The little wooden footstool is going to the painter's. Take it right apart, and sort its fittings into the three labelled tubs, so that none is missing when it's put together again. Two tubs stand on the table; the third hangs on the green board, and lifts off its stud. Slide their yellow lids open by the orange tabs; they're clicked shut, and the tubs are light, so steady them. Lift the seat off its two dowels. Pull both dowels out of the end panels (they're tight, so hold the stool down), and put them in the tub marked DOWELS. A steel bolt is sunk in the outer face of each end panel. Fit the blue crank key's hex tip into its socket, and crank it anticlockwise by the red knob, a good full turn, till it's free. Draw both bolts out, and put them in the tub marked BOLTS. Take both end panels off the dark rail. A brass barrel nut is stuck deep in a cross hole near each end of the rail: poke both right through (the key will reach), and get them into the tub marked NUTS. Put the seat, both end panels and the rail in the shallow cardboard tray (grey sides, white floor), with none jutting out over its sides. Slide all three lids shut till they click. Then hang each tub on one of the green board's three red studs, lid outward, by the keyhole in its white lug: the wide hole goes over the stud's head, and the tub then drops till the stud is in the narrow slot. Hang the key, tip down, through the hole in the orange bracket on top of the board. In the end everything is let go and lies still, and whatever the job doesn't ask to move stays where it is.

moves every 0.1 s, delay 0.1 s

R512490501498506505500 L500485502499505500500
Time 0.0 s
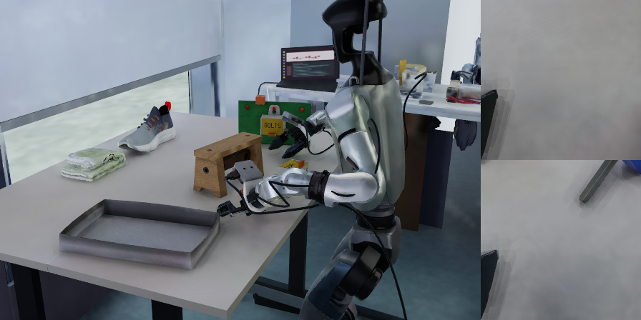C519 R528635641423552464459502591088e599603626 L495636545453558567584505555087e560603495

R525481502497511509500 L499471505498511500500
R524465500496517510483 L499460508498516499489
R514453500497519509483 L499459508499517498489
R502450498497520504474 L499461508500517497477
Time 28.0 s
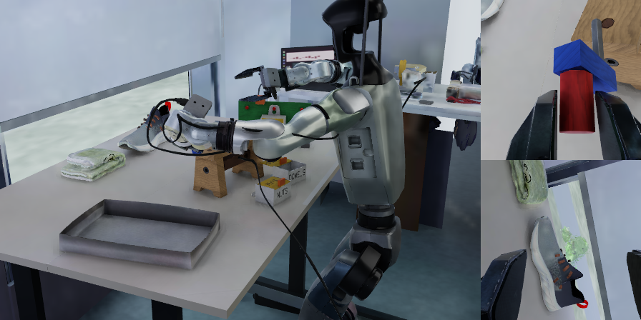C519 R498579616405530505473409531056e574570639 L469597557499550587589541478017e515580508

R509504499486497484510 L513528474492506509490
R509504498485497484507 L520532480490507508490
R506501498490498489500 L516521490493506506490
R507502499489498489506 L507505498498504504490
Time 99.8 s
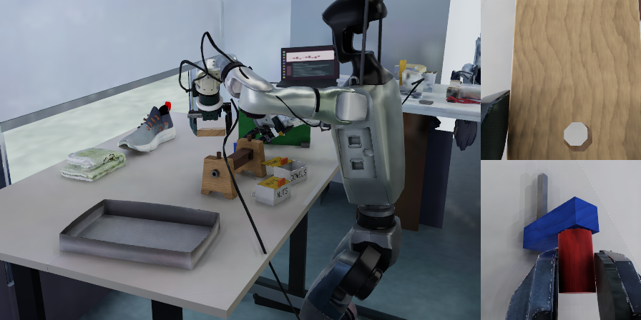C519 R502630647416554494458443571019e582595633 L480600575499591541600499505068e509562522

R500516505501498497490 L481500478502478507490
R502516502501498496490 L481501476504479508490
R503517501501498495490 L481501475505479509490e507508479
R504516498501498495490 L480501472506479510490e510509475
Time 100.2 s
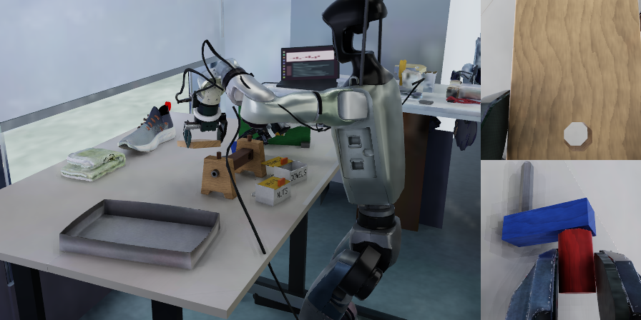C519 R500631651415552495461441571019e578595632 L476604567486592537596503528068e510565518

R505515496501498494490 L482501473507480509490
R505514495501497494490 L487497485506488507490
R502507497501498497490 L485493485507488509490
R501504498 L483496479507486510490
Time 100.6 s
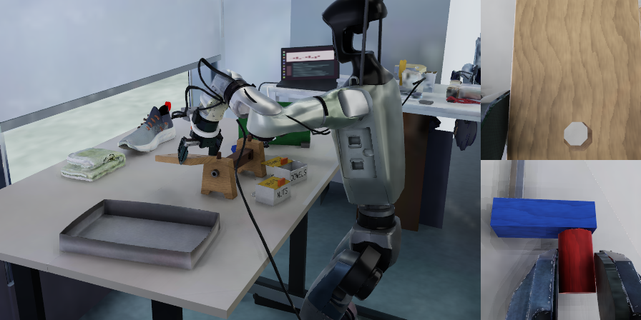C519 R500634651417555494458443571019e577596632 L471610555473591532586508551068e513570510

R500502497 L484496479506487509490
R500502498 L483491481508488510490e515495481
R500501498 L481493478508487511490e517492479
L483497475507486509490
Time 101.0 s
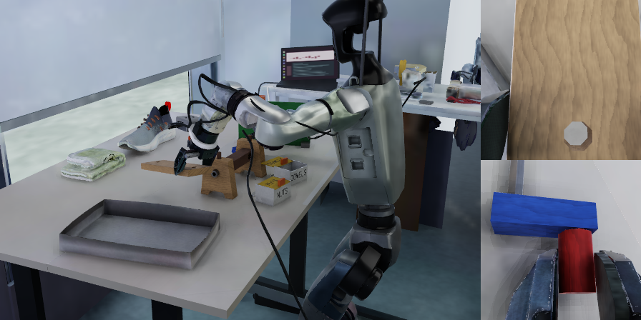C519 R501635650418556494456443570019e577596632 L468614544462588529575511565068e517572503

L484497479508488509490
L481494475508487510490
L480493472507486510490
L479491473508487510490
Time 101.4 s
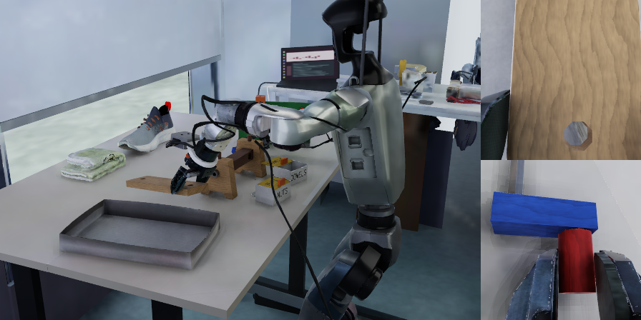C519 R501635650418556493455443569019e577596632 L466620532456586525563510577068e524571497

L477491469507486510490
L477492466506486510490
L477491467506486509490
L477490464506486509490
